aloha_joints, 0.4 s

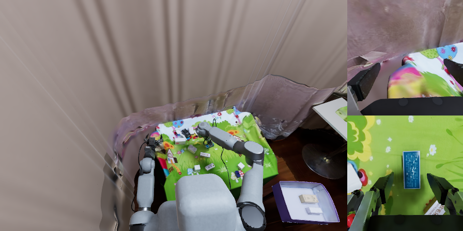R joints -165 -62 113 64 164 25 77, 603 -234 46, 8 -25 -97, -96 -29 0, 60. L joints 56 -81 -27 -96 -9 23 6, 664 204 158, 95 -14 -26, -14 -99 1, 100. Camera -63 73 1290, 62 -2 -78, -6 -100 -3
[0.979, -1.408, -0.470, -1.668, -0.158, 0.400, 0.102, 1.00, -2.878, -1.082, 1.970, 1.121, 2.859, 0.439, 1.341, 0.60]

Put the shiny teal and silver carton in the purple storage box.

[0.979, -1.408, -0.470, -1.668, -0.158, 0.400, 0.102, 1.00, -2.944, -1.094, 2.015, 1.071, 2.810, 0.412, 1.321, 0.56]
